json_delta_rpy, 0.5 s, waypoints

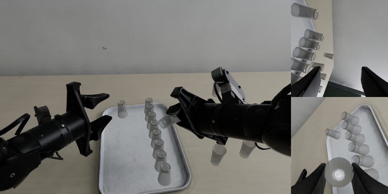R 327 -89 150, 64 54 -54, -9 -65 -75, 32. L 352 82 153, 81 -53 -23, 28 2 96, 51. Camera 6 -21 462, 78 1 -63, 0 -100 -2

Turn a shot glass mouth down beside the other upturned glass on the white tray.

{"right": {"position": {"x": 21.4, "y": 46.7, "z": 5.5}, "rotation": {"roll": 23.4, "pitch": 6.0, "yaw": -0.4}, "grip": 0.28}, "left": {"position": {"x": -1.6, "y": -23.7, "z": -2.3}, "rotation": {"roll": -0.7, "pitch": 0.0, "yaw": -5.4}, "grip": 0.52}}
